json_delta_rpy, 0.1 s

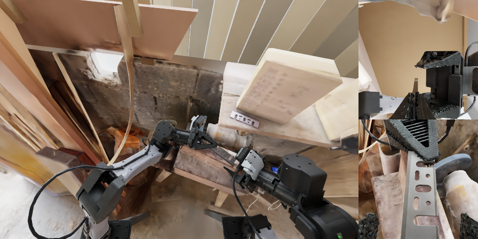R 224 -194 298, 62 52 -59, 73 -65 20, 67. L 288 -141 285, -33 -94 13, -12 18 98, 4. Camera 110 -3 785, 50 -2 -87, -2 -100 1

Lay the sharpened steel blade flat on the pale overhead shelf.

{"right": {"position": {"x": 0.2, "y": 0.2, "z": 1.1}, "rotation": {"roll": 0.2, "pitch": -0.1, "yaw": 0.0}, "grip": 0.68}, "left": {"grip": 0.00}}
